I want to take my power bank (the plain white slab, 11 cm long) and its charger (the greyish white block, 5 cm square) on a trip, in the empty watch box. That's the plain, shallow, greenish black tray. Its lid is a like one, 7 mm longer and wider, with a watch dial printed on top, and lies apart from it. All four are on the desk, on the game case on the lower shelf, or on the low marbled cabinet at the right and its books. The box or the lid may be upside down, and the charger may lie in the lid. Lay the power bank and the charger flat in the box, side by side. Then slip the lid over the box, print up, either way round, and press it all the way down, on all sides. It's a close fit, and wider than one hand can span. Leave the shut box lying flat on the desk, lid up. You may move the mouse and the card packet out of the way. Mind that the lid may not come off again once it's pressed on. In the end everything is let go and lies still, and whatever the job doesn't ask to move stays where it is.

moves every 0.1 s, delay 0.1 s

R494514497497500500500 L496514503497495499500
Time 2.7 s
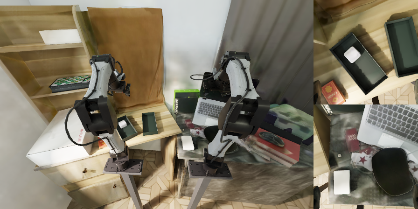C535 R576582394503589545600499495098 L439584402502590545600502491098

R489527494495500500500 L492529505493489498500
R487530492495500500500 L490533506492487497500
R486527490496501499500 L488535507492484497492
R485526489496502499500 L486536508492482497492
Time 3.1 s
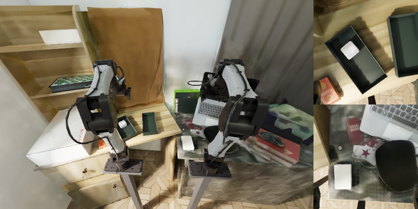C535 R572594393501593537600500497098 L438594403502593537600498500095

R487525490496502499500 L486533506492483498495
R488527491496503499500 L486535506492482498495
R487529491496503499500 L485536507492482498495
R487526491496503499500 L486534507492483498500
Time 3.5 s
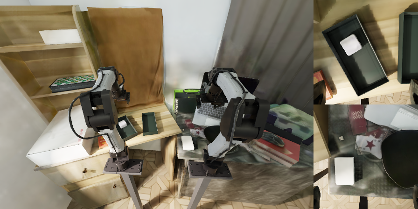C535 R567605390501596529600500498098 L435606405499596527599496517087

R487527491496503499500 L486536507491482498495
R487528491497503499500 L485537507491481498495
R488526491497503499500 L486534506492482498500
R488527491496503499500 L486536506492482498495
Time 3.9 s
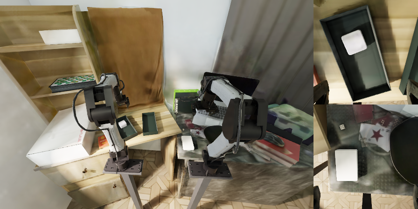C535 R562617387501598521600499499098 L431619407499599516594496533082

R487529492496503499500 L486537507492482498500
R487528492496502500500 L486535506492483498500
R487530492495503500500 L486537505491483498500
R486533493494503499500 L486537506491482498500
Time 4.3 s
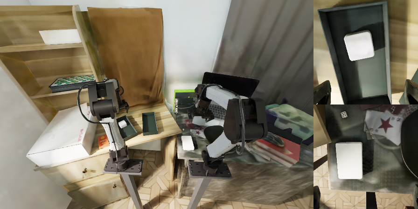C535 R557627384501599516600500499098 L428631409500600507588496548078

R487533493493502499500 L487535505491483499500
R487534492493503499500 L490523503494488500500
R487532492494503499500 L493509502498493501500
R488531492494502499500 L494500503501496502500
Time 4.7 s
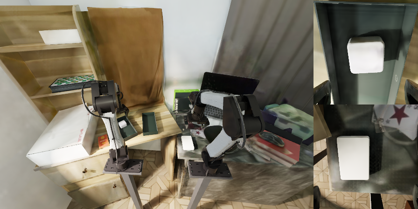C535 R552639381501600508600499499098 L426640409502600498581499559078

R493520495496502499500 L494499503501497502500
R494516496497502499500 L495499503501498502500
R493515497498502500500 L495499503
R493516496497502500500 L495499502
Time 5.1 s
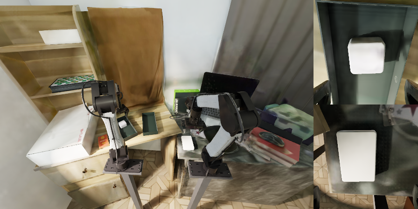C535 R549645380501600503600499499098 L426640409502600498580499559078

R494514496496502500500 L495499503
R494511497 L495499502
R493510498 L495499502
R494509497498501501500 L495499503
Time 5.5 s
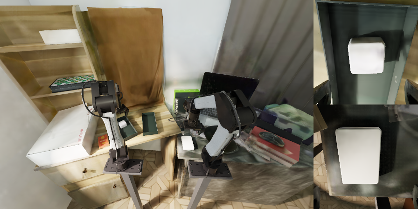C535 R548649379502600500600498498098 L426640409502600498580500559078

R494509497 L495499503
R494509498 L495499503
R494507498 L495499503
R496504498 L495499503
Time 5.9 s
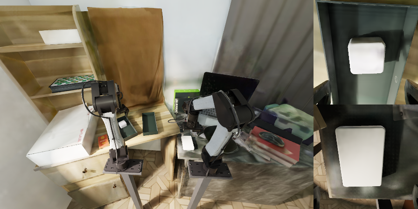C535 R547652378502600499600498498098 L426640409502600498580500560078

R497502499 L495499502
R497502500 L496499502
R497502500 L498499502
R497502500 L499499502
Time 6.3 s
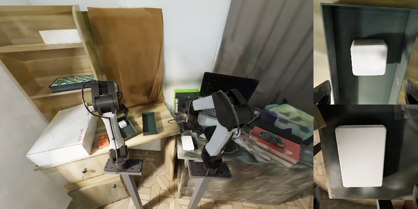C535 R547652378502600499600498498098 L425640409501600498580500560078

R497501499 L499499502
R497501499 L499499502
R497501499 L499499502
R497501499 L499499502
R497501499 L499499502
R497501500 L499499502
R498500500 L499499502
hold
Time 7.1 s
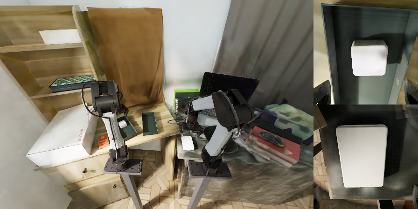C535 R547652378502600499600498497098 L425640409501600498580500560078

hold
R499510500 L500511501
R498520500 L501522501
R499528497 L503533496
R500529496 L505539488495500498500
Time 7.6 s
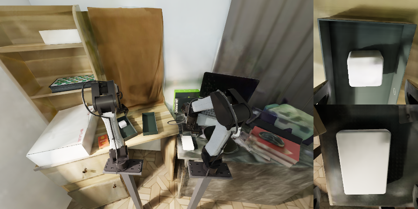C535 R546658379502600500600498497098 L424644413499600503580499560078

R500519496 L505529488495500498500
R500516497 L505524488496500498500
R499515499 L504522491497500499500
R499517498 L505524490496500498500
